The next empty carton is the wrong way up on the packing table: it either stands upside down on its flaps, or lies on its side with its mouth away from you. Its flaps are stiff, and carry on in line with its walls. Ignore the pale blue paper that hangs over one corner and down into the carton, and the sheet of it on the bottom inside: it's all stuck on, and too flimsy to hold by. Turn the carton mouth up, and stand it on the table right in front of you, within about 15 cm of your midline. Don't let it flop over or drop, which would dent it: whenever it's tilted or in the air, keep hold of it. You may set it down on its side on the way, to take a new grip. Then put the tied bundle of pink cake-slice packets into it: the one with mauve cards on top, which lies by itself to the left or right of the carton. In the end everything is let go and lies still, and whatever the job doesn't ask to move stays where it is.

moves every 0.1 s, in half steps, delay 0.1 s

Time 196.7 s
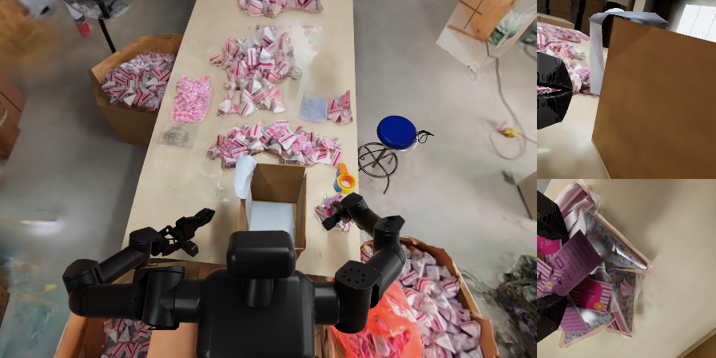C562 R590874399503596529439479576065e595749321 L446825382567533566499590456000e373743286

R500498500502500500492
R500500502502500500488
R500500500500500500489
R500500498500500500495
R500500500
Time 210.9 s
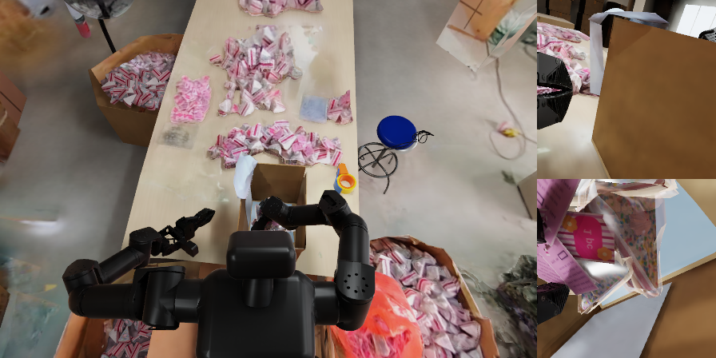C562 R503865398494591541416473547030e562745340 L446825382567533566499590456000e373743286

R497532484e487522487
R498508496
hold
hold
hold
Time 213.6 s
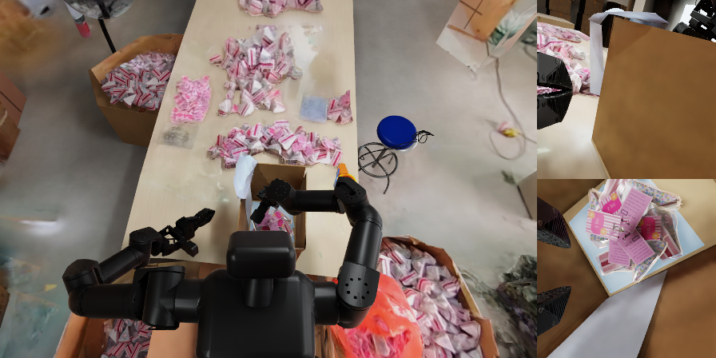C562 R502832399492596527416479549049e573728344 L446825382567533566499590456000e373743286

R500380502498492500500
R502380498498490500500
R502380494502488500500
R509380491502490498500
R509382485502488496500
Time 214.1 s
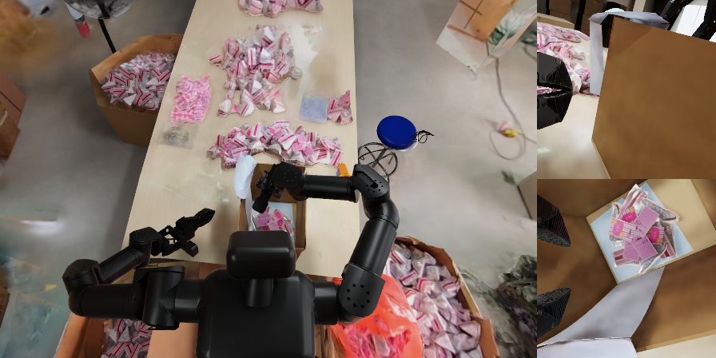C562 R503804396491597525411481542050e582712344 L446825382567533566499590456000e373743286

R509382485504486496500
R513384479506486496500
R518386477508486495500
R511430487506492496500
R502474498
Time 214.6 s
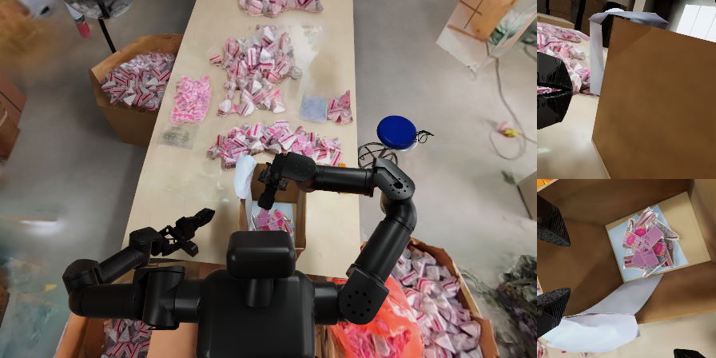C562 R506778392492596528407483532050e589700341 L446825382567533566499590456000e373743286

hold
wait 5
L500500500500500500540
L500500500500500500540
L500500500500500500540
L500500500500500500525
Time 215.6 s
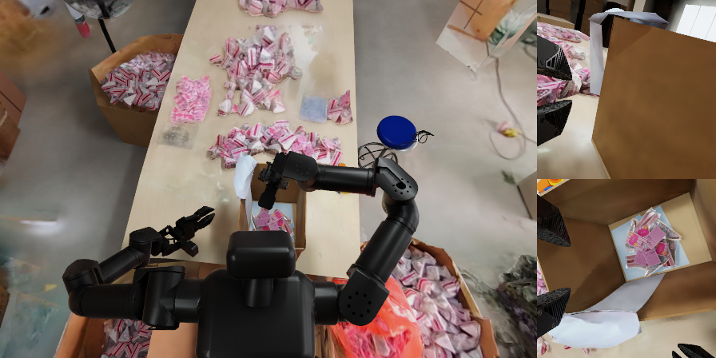C562 R506778391492596528407483532050e589698341 L446825382567533566499590456036e373743286

L500500500500500500514
L500500500500500500506
hold
hold
hold
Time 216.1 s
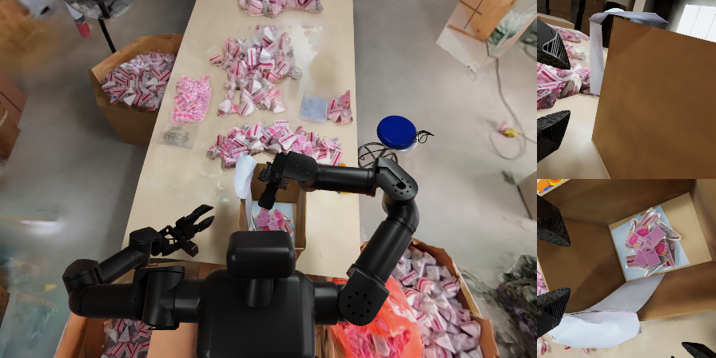C562 R506778391492596528407483532050e589698341 L446825382567533566499590456049e373743286

hold
hold
hold
hold
hold
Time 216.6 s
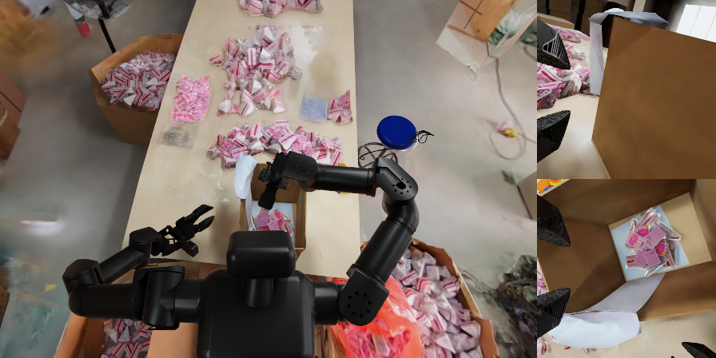C562 R506778391492596528407483532050e589698341 L446825382567533566499590456049e373743286

hold
hold
hold
hold
hold
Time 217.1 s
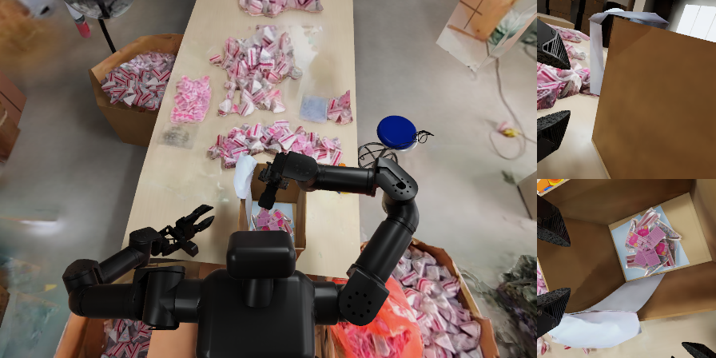C562 R506778391492596528407483532050e589698341 L446825382567533566499590456049e373743286

done
